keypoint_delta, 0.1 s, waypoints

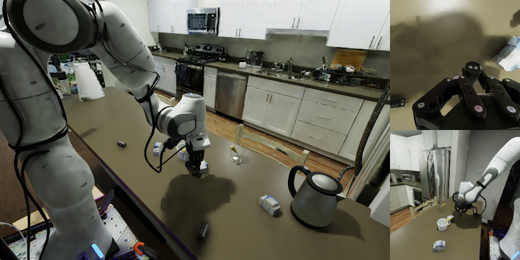R 16 556 624, 6 100 -1, 45 -2 89, 28. Camera 628, 1 49 87, 100 -2 0

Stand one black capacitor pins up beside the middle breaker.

R564506482436488569414490517
